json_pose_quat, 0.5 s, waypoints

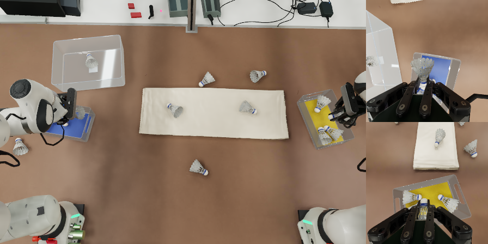R 446 -621 108, -3 35 -94, 100 6 -1, 23. L 444 541 109, 15 1 -99, -99 -2 -15, 23. Camera 11 14 1241, 33 2 -94, 2 -100 -1
{"right": {"position": [0.446, -0.621, 0.108], "rotation": [0.132, -0.676, -0.715, -0.121], "gripper": 0.023}, "left": {"position": [0.444, 0.541, 0.109], "rotation": [0.054, -0.714, 0.697, -0.050], "gripper": 0.023}}

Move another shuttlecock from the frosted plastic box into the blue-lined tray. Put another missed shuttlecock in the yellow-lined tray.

{"right": {"position": [0.443, -0.620, 0.110], "rotation": [0.130, -0.676, -0.714, -0.124], "gripper": 0.000}, "left": {"position": [0.443, 0.540, 0.107], "rotation": [0.053, -0.714, 0.697, -0.049], "gripper": 0.000}}
